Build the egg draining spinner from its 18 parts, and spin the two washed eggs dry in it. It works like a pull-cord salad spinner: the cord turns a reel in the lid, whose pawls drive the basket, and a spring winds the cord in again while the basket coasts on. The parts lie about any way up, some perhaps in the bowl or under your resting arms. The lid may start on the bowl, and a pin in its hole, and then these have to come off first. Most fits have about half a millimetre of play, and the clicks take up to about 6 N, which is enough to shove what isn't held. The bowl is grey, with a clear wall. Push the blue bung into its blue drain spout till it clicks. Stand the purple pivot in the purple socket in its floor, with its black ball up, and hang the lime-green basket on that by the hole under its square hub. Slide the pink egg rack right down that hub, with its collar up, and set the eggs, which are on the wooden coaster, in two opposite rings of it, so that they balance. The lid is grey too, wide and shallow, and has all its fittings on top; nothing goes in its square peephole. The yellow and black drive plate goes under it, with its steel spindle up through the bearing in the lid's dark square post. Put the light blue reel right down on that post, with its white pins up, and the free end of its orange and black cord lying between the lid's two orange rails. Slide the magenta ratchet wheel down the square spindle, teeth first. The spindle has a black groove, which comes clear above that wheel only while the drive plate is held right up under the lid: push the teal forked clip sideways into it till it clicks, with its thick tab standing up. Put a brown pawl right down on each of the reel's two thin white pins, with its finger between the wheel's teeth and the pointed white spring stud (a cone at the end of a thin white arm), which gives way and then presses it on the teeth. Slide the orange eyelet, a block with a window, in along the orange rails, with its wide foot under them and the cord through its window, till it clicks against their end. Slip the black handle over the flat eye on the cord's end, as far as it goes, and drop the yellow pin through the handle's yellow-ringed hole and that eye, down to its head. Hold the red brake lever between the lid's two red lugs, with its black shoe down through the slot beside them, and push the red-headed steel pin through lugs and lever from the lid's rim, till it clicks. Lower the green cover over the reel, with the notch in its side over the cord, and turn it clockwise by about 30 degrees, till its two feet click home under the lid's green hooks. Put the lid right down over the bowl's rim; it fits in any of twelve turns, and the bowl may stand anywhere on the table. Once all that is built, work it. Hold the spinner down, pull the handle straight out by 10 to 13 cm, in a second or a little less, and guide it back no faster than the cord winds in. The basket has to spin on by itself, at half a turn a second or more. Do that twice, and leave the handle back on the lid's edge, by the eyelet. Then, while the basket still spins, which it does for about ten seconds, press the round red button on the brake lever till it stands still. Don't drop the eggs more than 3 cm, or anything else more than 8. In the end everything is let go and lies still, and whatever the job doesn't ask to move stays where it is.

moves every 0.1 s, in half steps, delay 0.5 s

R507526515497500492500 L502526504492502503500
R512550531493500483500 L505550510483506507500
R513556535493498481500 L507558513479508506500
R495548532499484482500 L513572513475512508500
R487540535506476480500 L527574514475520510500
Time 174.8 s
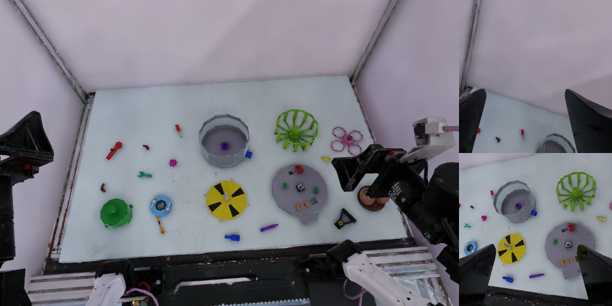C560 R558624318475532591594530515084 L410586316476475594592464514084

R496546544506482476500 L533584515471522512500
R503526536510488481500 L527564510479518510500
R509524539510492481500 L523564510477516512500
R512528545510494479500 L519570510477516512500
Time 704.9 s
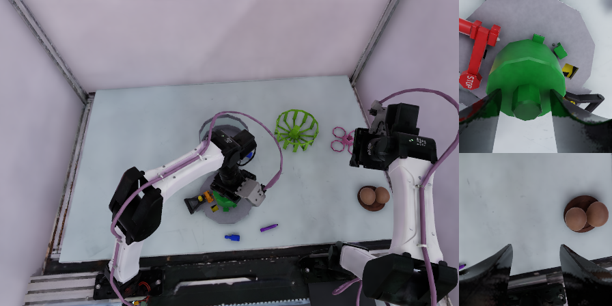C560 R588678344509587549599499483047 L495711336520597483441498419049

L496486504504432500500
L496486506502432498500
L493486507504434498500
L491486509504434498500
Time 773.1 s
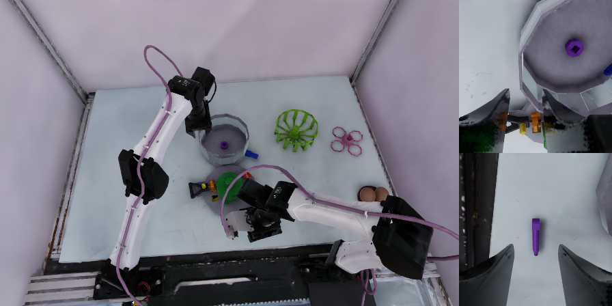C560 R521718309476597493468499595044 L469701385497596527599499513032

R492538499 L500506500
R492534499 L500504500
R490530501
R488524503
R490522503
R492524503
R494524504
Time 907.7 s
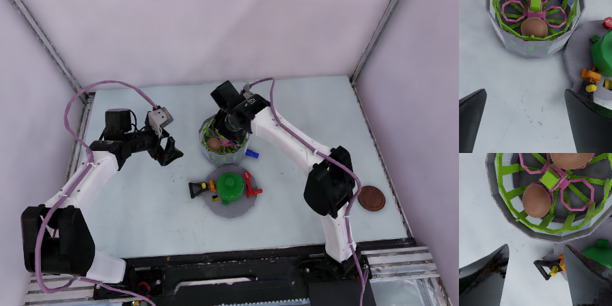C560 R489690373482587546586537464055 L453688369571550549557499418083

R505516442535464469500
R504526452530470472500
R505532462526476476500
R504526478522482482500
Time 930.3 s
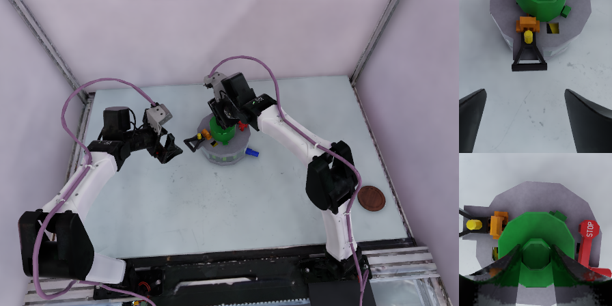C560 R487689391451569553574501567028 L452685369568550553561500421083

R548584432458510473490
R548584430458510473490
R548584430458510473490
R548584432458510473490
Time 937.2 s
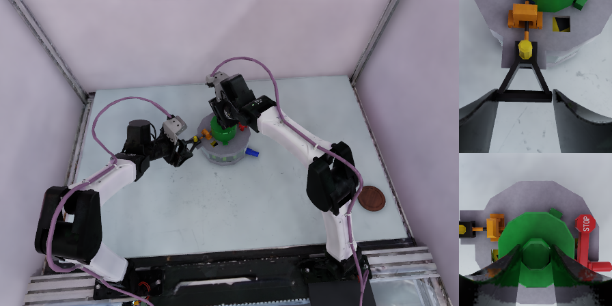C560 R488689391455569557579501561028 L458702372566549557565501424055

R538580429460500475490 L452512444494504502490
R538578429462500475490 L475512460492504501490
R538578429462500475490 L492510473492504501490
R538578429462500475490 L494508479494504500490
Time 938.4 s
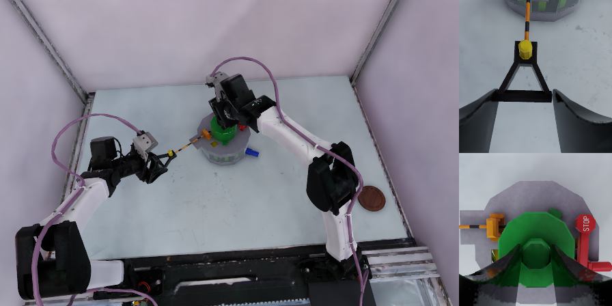C560 R488689391455569557579501561028 L440701358566549557565502424055

R538578429462500475490 L538494555500494500490
R538578429462500475490 L540494555
R538578429462500475490 L538494553
R538580429460500475490 L534494549502494498490
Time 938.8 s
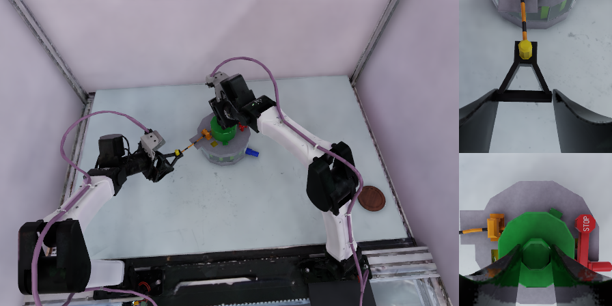C560 R488689391455569557579501561028 L446701360568550554562501422055

R538580429460500475490 L525494540502494498490
R538580429462500475490 L519496536502494498490
R538578429462500475490 L515496533
R538580429462500475490 L514496531
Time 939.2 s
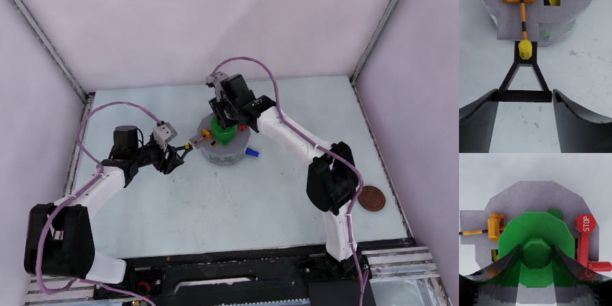C560 R488689391455569557579501561028 L454701366567551554562500422055

R538580429460500475490 L512498529
R538580429460500475490 L506496525
R538580429460500475490 L506498523
R536578429462500475490 L506500521
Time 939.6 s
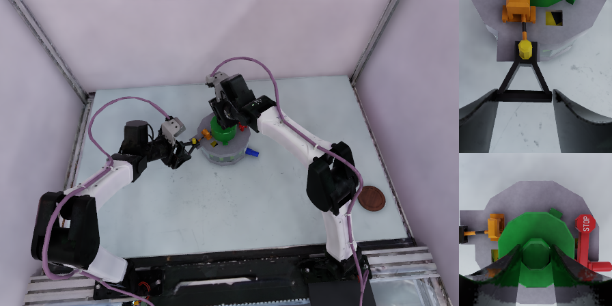C560 R488689391455569557579501561028 L459702371567551554563500422055

R536578429462500475490 L508502523
R536578429462500475490 L506502521
R538580429460500475490 L501500518
R538580429460500475490 L497498514
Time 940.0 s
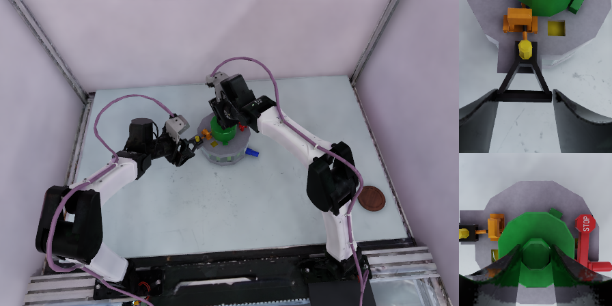C560 R488689391455569557579501561028 L461702373567550555564500423055

R538578429460500475490 L497498512
R538578429462500475490 L497498512
R536578429462500475490 L497498512
R536578431462500475490 L497498510
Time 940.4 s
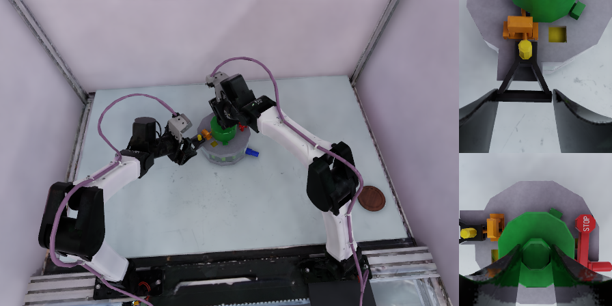C560 R488689391455569557579501561028 L463703375567550555564500423055

R538580429460500475490 L497496508
R538578429460500475490 L498496504
R538578429460500475490 L498496504
R538578429462500475490 L498498502
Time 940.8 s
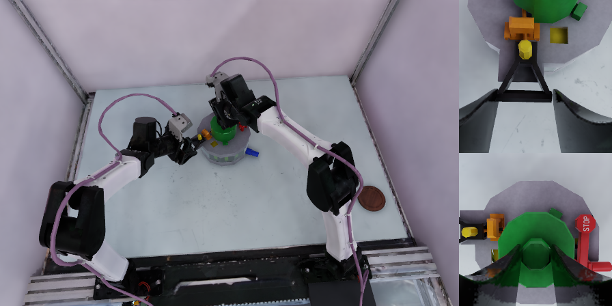C560 R488689391455569557579501561028 L463703375566550555564500423055

R536578431462500475490
R536578431462500475490
R538578429462500475490
R538578429462500475490
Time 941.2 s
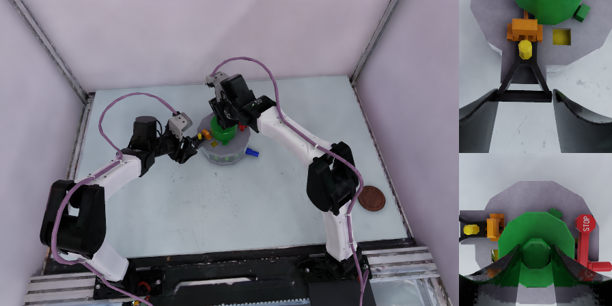C560 R488689391455569557579501561028 L463703376566550556564500423055

R538580429460500475490
R540580431460502475490 L487500491
R544580433460502475490 L471500484
R542578433462502475490 L453498464
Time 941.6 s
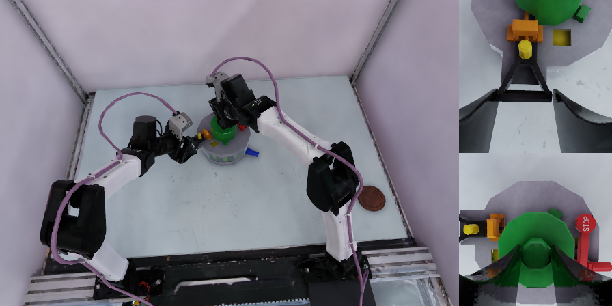C560 R488689391455569557579501561028 L463703376566550556564500423055

R542578433462502475490 L440496443
R542578433462502475490 L430494426
R544578433460502475490 L424494420500502504490
R544580433460502475490 L428504420496504504490
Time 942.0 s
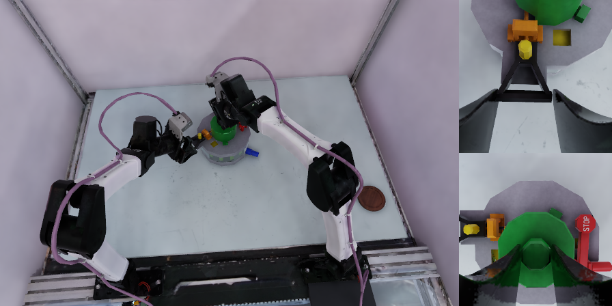C560 R488689391455569557579501561028 L462703376566550556565500424055

R542580433460502475490 L431510416494504505490
R542578433462502475490 L429512416494506504490
R542578433462502475490 L437516417492506503490
R542578433462502475490 L457516432490506503490
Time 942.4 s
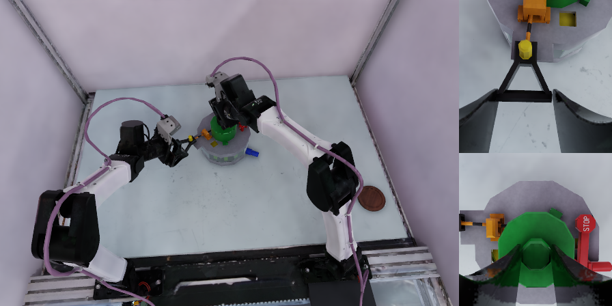C560 R488689391455569557579501561028 L454701372566548558566501425055

R542578433460502475490 L482518448490506503490
R544580433460502475490 L499518460490506501490
R542578433460502475490 L501516466490504501490
R542578433462502475490 L501512468492502499490
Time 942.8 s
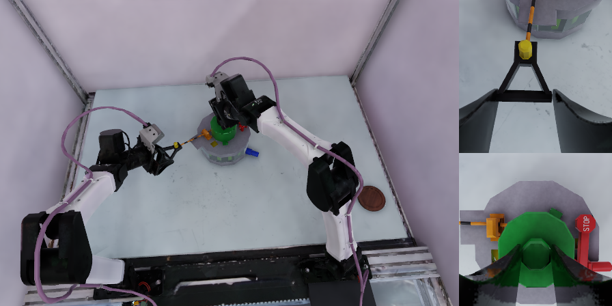C560 R488689391455569557579501561028 L443700364565547559566503425055

R541578435462502475490 L500510470492502499490
R541578435462502475490 L516508481494504500490
R542578433462502475490 L531508490492504499490
R542578433462502475490 L544508504492504499490
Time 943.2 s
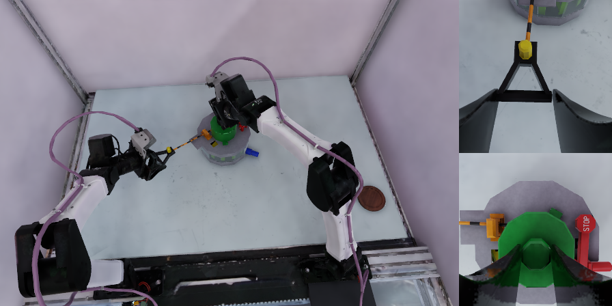C560 R488689391455569557579501561028 L439700360565548558565503424055

R542578433460502475490 L553506518494502500490
R534564447468502479490 L549506534
R525548460475502484490 L547504540
R516534473483500491490 L547502542498494502490
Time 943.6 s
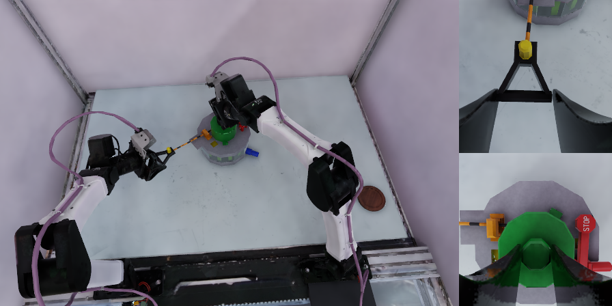C560 R488689391455569557579501561028 L439699360566548558565503424055

R509520487490500495490 L547500542
R505512492494500498514 L547500542
R500506500498500500514 L545502542
R500506498498500500513 L543504540
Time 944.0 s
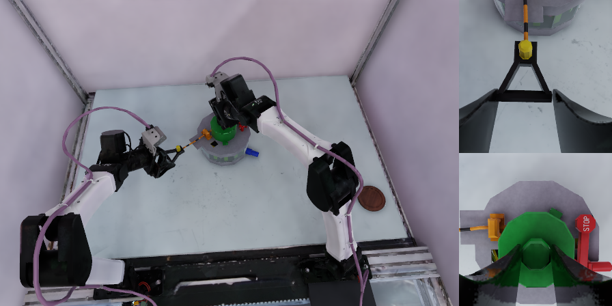C560 R488689391455569557579501561028 L447700363568549555562501422055

L541506535
R502476498 L534508529
R504450498 L528510524
R513440513498488498500 L517506515
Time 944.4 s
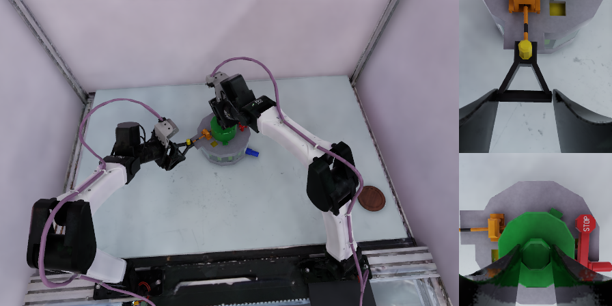C560 R488689391455569557579501561034 L455700369567550555563501422055

R520438528500476500500 L509504509
R529462532500466498493 L504502502
R543492536498460494493
R542512531499458492468 L504502500500500500525
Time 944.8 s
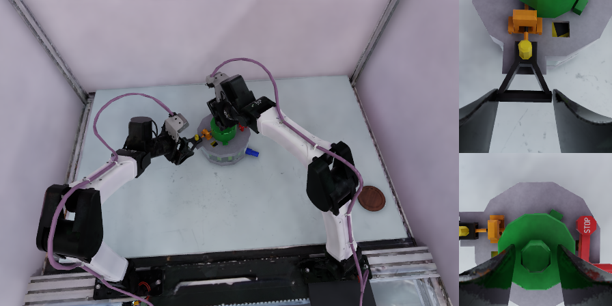C560 R488689392454568557579502561041 L461702375567550555564500423055

R528514524500452494473 L504502500500500500525
R521522518502454496481 L504502498500500500522
R517526517502458498500 L504502498
R515538511502464498500 L495490494
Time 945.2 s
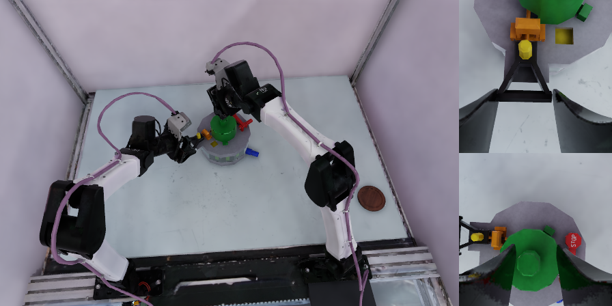C560 R488680397447564556574502568037 L462703376566550556564501424055

R511544511502468498500 L485478491
R506530502502476500500 L472464480
R502518498504482500500 L458448471
R500516496502488500500 L449432460
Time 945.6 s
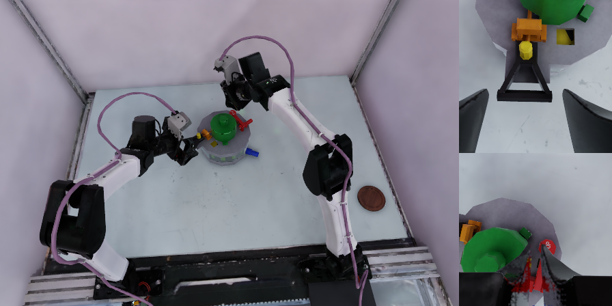C560 R493685404439565547562501579007 L462703376566550557565501424078

R500518494502492500500 L446424453
R502510496502494500500 L463446457
R502514496502494500500 L471458456498508500500
R502510496502494500500 L475468458496508500500
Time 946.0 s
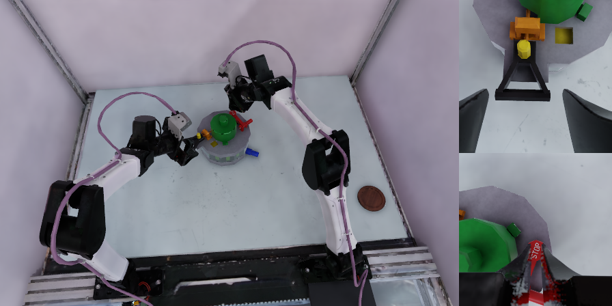C560 R495692407435565540553501585006 L461702376565551556565500424078

R502506498502494500500 L479474460494508500500
R502512496 L486474469498508500500
R502512496 L492480477500506498500
R502514494 L498488480500506498500
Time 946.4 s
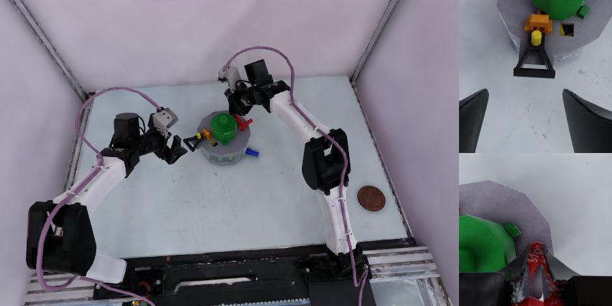C560 R495696407434565538551501586006 L453692373564549559567502426078

R507516491 L497490482500506498500
R511520485494496496500 L497490482500506498500
R516524481491496493500 L497490482500506498500
R520528476487498489500 L499490484
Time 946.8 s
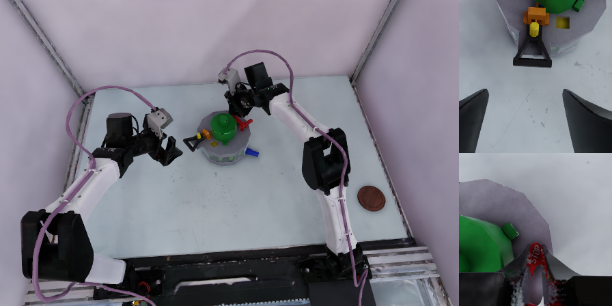C560 R495699407434564539551500586006 L451690370564551558567501425078

R522532474485498489500 L499496490
R522536472483498487500 L500502494
R522536472483498487500 L500508496
R524536472483498487500 L500508498
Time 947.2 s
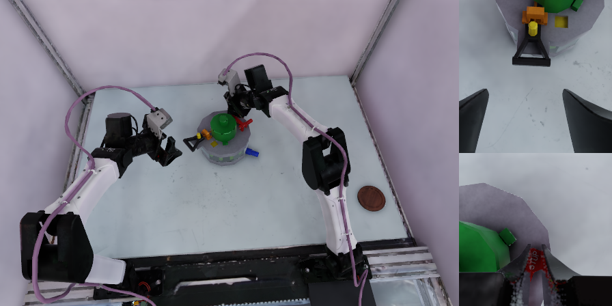C560 R493700408432561540550499587006 L451689369565551557566501425078

R522536472483500487500 L498506500
R522536472483500487500 L498506500
R522536472483500487500 L498506500
R524536472483500487500 L500506500
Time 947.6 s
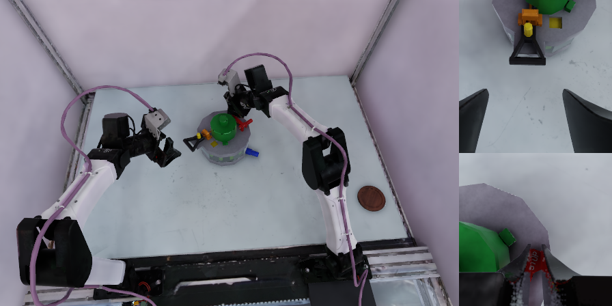C560 R493700408432561540550498587006 L451688367566549556564501423078

R524536472483500489500 L500506500
R522534472483500489500 L500506500
R520534472483500489500 L500506500
R520532472481500490500 L500504502
R520532472481500490500
R520532472481500490500
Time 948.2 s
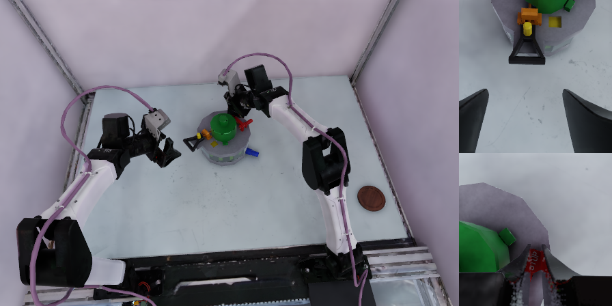C560 R494700408432562540549498587006 L451688367566549556564501423078

R520532474483502491500
R507516485490500495500
R492500495498498500500
R495492494
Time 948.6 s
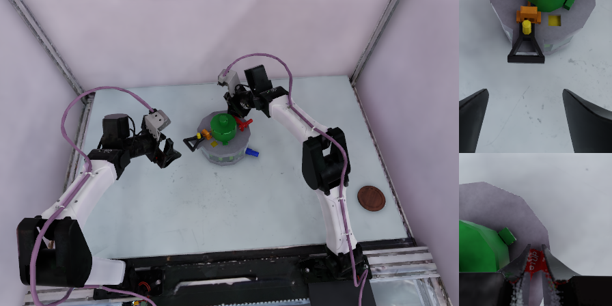C560 R494700408432562540549497587006 L451688367566550556564501423078

R496480494
R508464499
R516452501498502500500
R524436504 L500496502
R530418506
